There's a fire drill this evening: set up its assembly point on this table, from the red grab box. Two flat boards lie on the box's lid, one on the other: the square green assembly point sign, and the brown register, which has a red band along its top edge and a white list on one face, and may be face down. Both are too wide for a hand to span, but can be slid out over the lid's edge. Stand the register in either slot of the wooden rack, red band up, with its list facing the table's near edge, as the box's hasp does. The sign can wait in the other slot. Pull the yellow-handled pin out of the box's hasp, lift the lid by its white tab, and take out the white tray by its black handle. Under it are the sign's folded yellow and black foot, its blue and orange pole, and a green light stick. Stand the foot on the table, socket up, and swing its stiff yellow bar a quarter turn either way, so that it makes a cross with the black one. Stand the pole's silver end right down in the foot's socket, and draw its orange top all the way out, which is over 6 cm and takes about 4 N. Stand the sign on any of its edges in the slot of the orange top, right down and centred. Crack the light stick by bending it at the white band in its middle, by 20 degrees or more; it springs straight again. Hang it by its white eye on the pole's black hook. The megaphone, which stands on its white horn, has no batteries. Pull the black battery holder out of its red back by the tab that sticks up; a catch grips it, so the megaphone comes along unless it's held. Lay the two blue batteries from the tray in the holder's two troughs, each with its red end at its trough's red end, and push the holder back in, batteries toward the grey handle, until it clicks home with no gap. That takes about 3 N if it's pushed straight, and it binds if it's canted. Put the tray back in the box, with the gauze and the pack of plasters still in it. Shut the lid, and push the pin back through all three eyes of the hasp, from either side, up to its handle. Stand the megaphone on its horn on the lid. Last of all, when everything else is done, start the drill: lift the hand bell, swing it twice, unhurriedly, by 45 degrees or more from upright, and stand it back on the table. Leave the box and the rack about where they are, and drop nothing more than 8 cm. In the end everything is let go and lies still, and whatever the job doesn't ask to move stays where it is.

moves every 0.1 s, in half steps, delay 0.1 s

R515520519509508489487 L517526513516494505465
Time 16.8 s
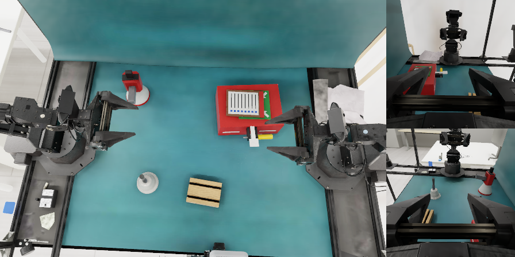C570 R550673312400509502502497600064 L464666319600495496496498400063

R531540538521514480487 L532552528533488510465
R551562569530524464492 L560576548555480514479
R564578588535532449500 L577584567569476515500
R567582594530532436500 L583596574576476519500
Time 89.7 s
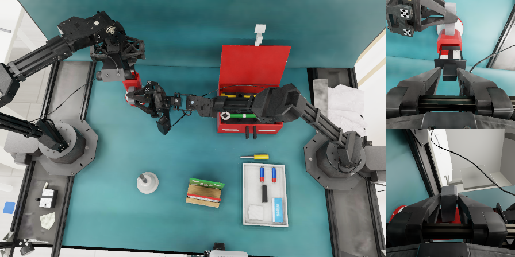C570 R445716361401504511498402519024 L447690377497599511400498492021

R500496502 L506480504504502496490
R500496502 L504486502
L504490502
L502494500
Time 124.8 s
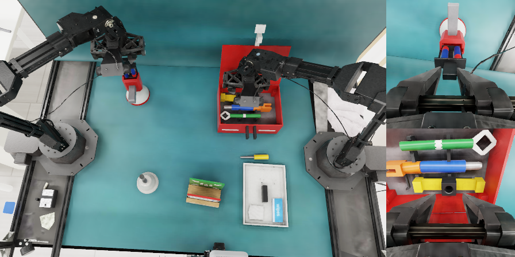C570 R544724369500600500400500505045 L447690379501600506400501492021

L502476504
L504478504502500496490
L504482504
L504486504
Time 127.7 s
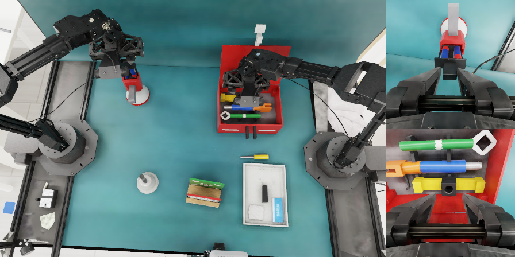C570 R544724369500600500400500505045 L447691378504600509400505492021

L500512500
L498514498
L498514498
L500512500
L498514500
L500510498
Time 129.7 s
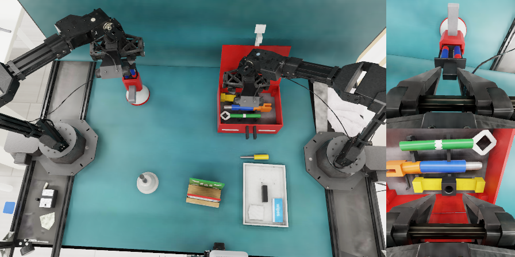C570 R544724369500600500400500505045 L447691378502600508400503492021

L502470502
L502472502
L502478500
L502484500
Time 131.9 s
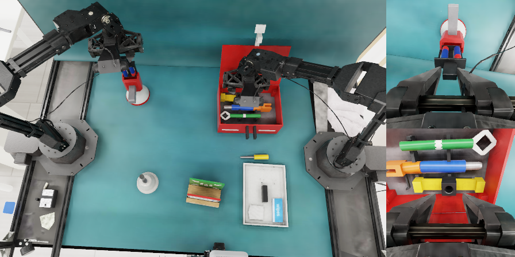C570 R544724369500600500400500505045 L447689379503600504400504491021

L494510500498500502490
L498494502502500498490
L498492502
L498494502
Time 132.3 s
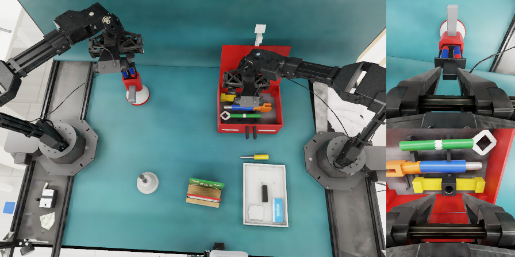C570 R544724369500600500400500505045 L447689379503600504400504492021

L498498502
L498500504
L498500504
hold
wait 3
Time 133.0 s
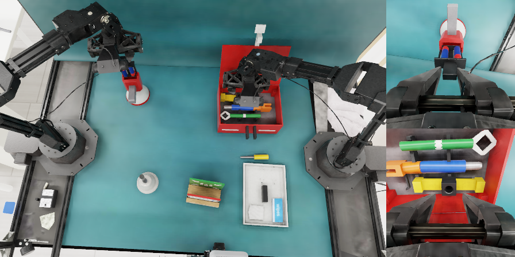C570 R544724369500600500400500505045 L446689379504600505400504492021

hold
L498512498
L498522496
L496528494
L495528492500500502490
L493524492
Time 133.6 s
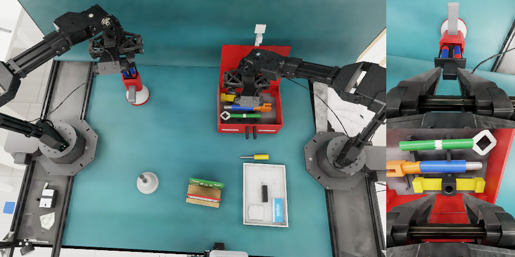C570 R544724369500600500400500505045 L446692379505600506400505492021

L495520492
L498510494
L500500496500500502490
L502498496
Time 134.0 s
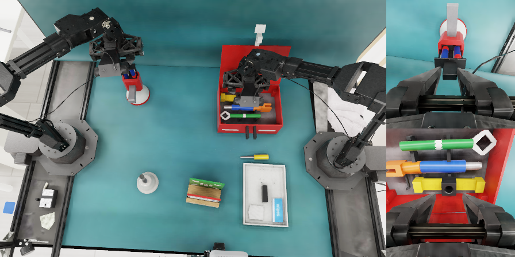C570 R544724369500600500400500505045 L446693379504600506400505491021

L502500496
L504500496
L504500496
hold
L504500496
L502500496
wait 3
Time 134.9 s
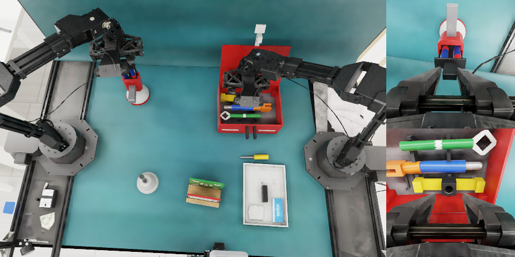C570 R544724369500600500400500505045 L446693379504600506400504491021

hold
L500518496504502502490
L501536492506502504490
L501546490508502505490
L499548490509502507490
L499548492505504508490
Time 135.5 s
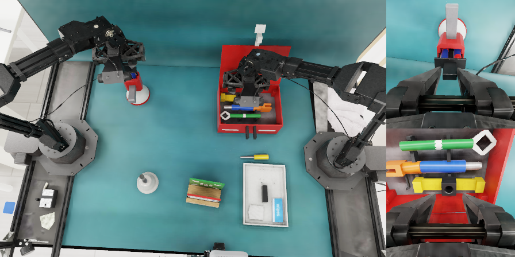C570 R544724369500600500400500505045 L447698378502599511400503492021

L498550494500502506490
L496548496
L494546496
L496540494
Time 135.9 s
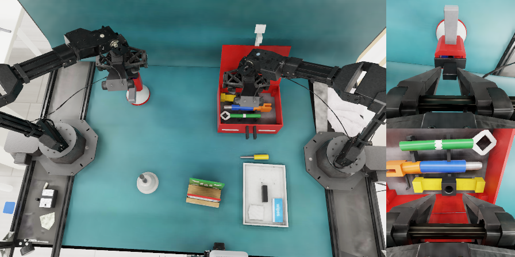C570 R544724369500600500400500505045 L447704378501599513400502493021

L494538494496502506490
L496518496498502504490
L500500500500500500490
hold
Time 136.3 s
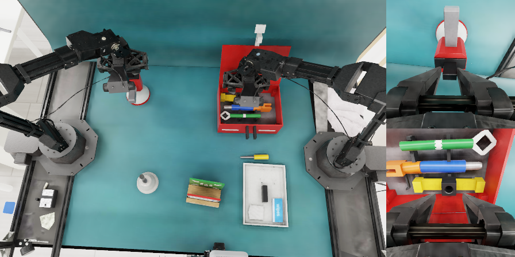C570 R544724369500600500400500505045 L447706378501599514400502493021

L498504498
L498504498
L498504498
L498504498
L498504498
L498504498
L498504498
L498504498
L498504498
L498504498
L498504498
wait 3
R500526500
R500552500500498500500
R502556500
R502544500
R502526500
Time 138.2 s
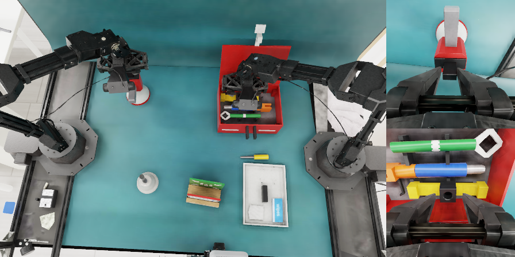C570 R543732369499600501400499505045 L447706378501599514400502493021

R504514500
R506506498
R504506498
R504504498500498498467
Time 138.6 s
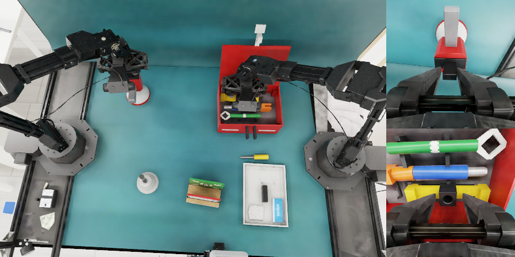C570 R543733369499600501400499505045 L447706378501599514400502493021

R504506498500498498467
R504504500500498498480
R502504498500498498485
R502504500500498498485
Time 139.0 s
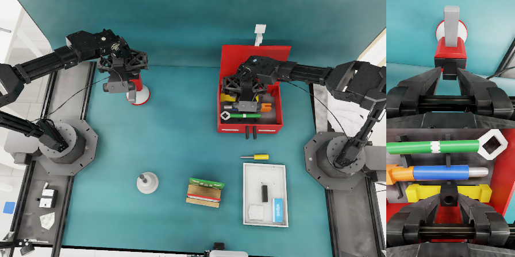C570 R544733369500600501400500504028 L447706378501599514400502493021

R502504500500500498485
L498508498
L496516496
L498510498
L500504500
L500504498
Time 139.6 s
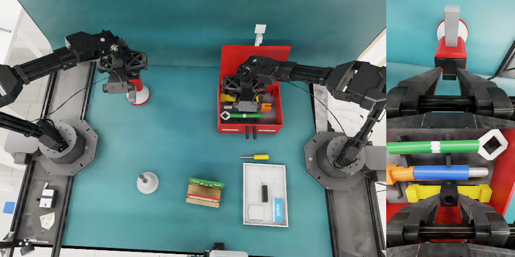C570 R544733369500600501400500504028 L447706378502599515400503493021

L502504500
L502506500
R502504500 L500506500
L500506500
R502504500 L500506500
L500506498
L500506498
R502504500 L502506500
R502504500 L502504500
L500506500
R502504500 L500506500
R502504500 L500506500
L500506498498500502522
L502506498498500502522
R498464500500500502490 L502502500500500500515
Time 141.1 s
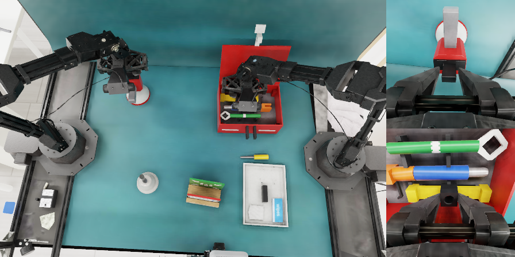C570 R544733369500600501400500504028 L447708377500599513400501493040

R494424500502500504490 L502494504
R492372499 L502492502
R484334501507502508490 L502492502
R463364491505530508490 L502460502
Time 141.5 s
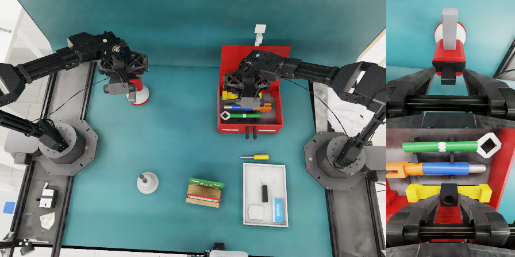C570 R544719369502600500400502504028 L447708377500599513400501493042

R440410480503558508490 L502430502
R424448471503572508490 L506414494506486477500
R418468470500578506490 L511414481509474457500
R418482474500580506490 L516440471508460439500
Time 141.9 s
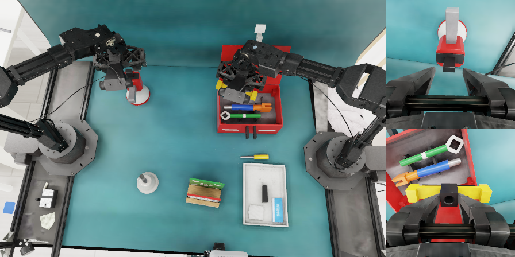C570 R535710364501600500411501545028 L448695375510598516402512487042

R420486474500580506490 L514472467501450432500
R420490476500580506490 L516494467493444430500
R418490474502580506490 L518504465489444431500
R420494474502580506490 L519512463481444433500
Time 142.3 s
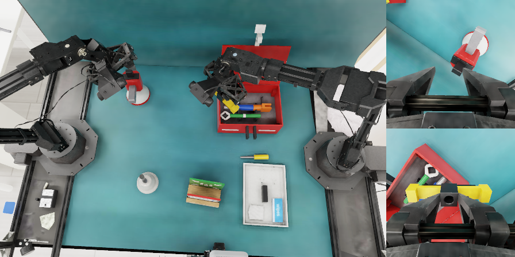C570 R523712359503600500446502584028 L451692368543587523424549457042

R418494474502580506490 L521516460477446433500
R420498474502580506490 L521522458471448434500
R422500475502580506490 L523526454467450434500
R420502476503580508490 L523530454460452439500
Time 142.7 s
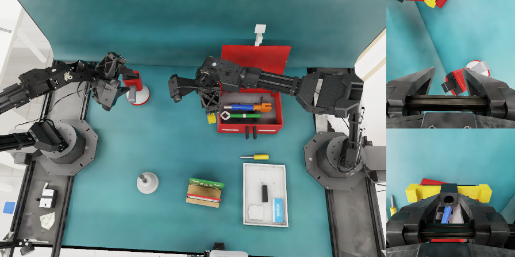C570 R511716354505600499495501600028 L454695361566569529468562428042

R420502476503580508490 L523532452456454439500
R422506473503580508490 L523544450448456446500
R420506472505580510490 L523550450444458452500
R420512472505580510490 L522558446441458458500
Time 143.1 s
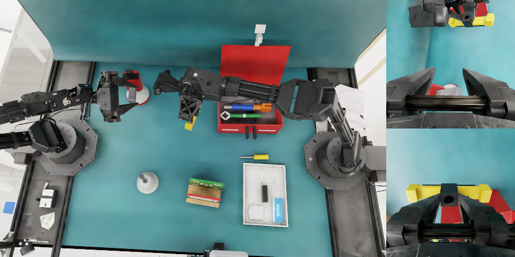C570 R499723350506600499546499589028 L458701351580552531510539408042

R420516474505580512490 L520566442437456464500
R438526480505558510490 L521584432438450474500
R459536489503536510490 L523602424441446484500
R472534496503516510490 L525620422472448494500
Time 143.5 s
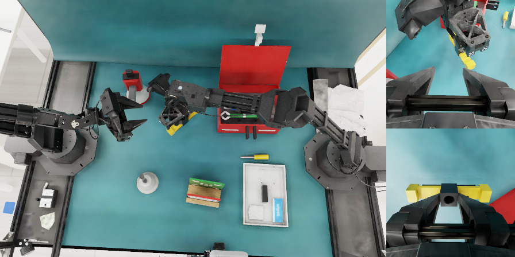C570 R491733345506600499576497565028 L462715338580550533541494409042

R478526500503508510490 L527626428500450502500
R486516503502504506490 L536606465516468505500
R490504501502502506490 L540588501521482507500
R490492503502502506490 L536552526512490503500
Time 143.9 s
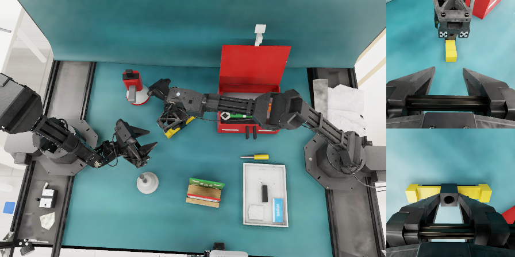C570 R489739346504600499577498563028 L467735329569552551561497421042

R492492505500504506490 L532522524506496500500
R492492505 L519504517
R492492503 L509502509
R494490502 L502500506
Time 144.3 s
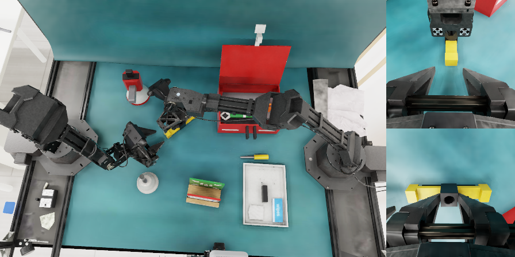C570 R489739346503600499577498563028 L471738332568551553562499422042

R492492503 L502498506
R492492503 L500498506
R492492501 L500498506
R492490505 L500498506
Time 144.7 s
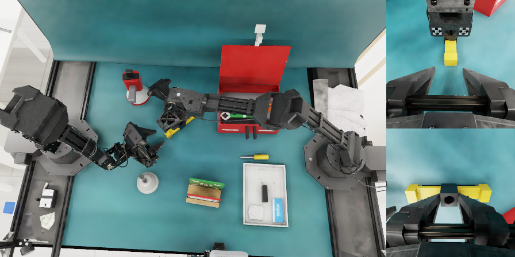C570 R489739346503600499577498563028 L471738332568551553562499421042

R492490505 L500500506
R492492503
R494492502
R492490503
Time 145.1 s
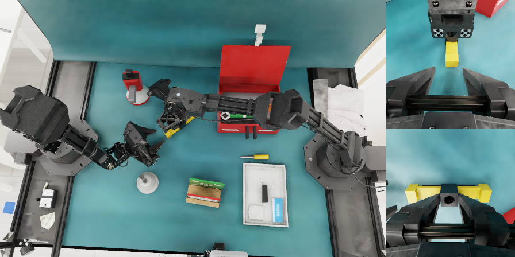C570 R489739346503600499577498563028 L471738332568550553562499422042

R492492503
R494492502
R492490503
R492492505
R494492502 L512506505
R492492503 L525512512502498500500
R492492505 L533516520
R494492502 L536520522
R492492503 L529516518
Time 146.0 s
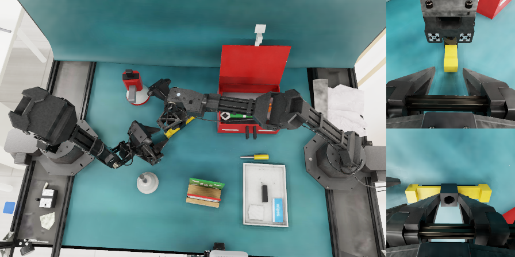C570 R489739346503600499577498563028 L476741335567550554563500422042

R492492503 L521512513
R492492503 L512506505
R492492505 L506500500
R494490502 L504498498
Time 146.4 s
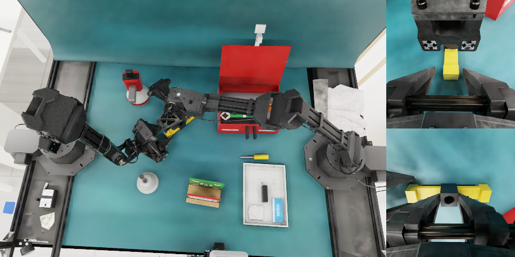C570 R489739346503600499577498563028 L478743337567550555563500422042

R492490503 L504498498
R492492503 L502500498500500500467
R494492502 L502498498500500500467
R494492502 L502498498500500500481
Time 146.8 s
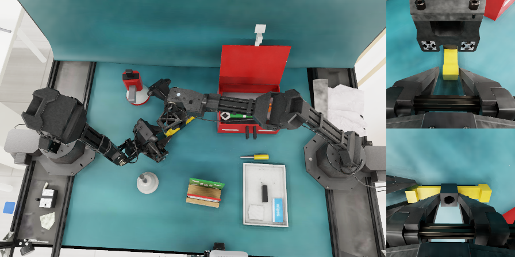C570 R489739346503600499577498563028 L478743337567550554563500422024

R492492505 L502498498500500500486
R492490503 L502500498500500500486
R492492503 L502500498500500500486
R492492505
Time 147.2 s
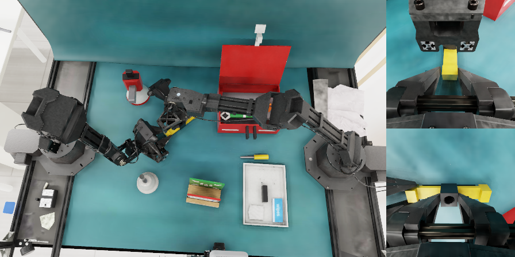C570 R489739346503600499577498563028 L478743337567550555563500423024

R492492503
R494492502
R492492503
R492492503
R494492502
R492492505
R492492503
R494492502
R492492503
R492490503
R494492502
R494492502
R492492503
R492492505
R492492503
R494492502
R492492503
R494492502502518504490
R494494500500534504490
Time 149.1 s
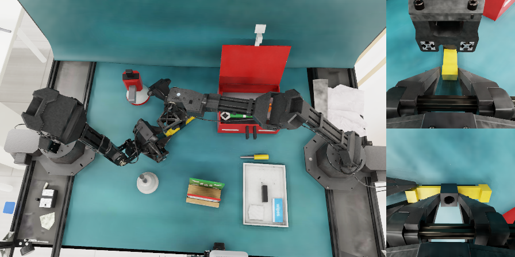C570 R489739346503600499579498562028 L478743337567550555563500423024

R496492500498556502490
R496494500498572502490
R494484502498578504490
R490476507501580508490 L496500506
